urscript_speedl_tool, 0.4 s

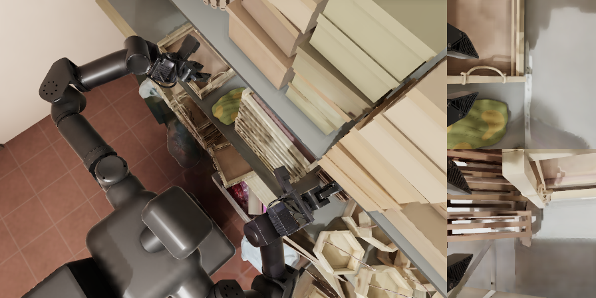R 381 775 145, 88 0 47, 0 -100 -1, 77. L -79 972 620, 50 77 41, 63 0 -78, 46. Camera 1531, 0 96 28, 100 0 0

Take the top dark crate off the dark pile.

speedl(in_tool([-0.001, 0.004, 0.037, 0.00, 0.00, 0.00]), a=5) # right
rq_move(110) # right
speedl(in_tool([0.000, 0.000, 0.000, 0.00, 0.00, 0.00]), a=5) # left
rq_move(141) # left
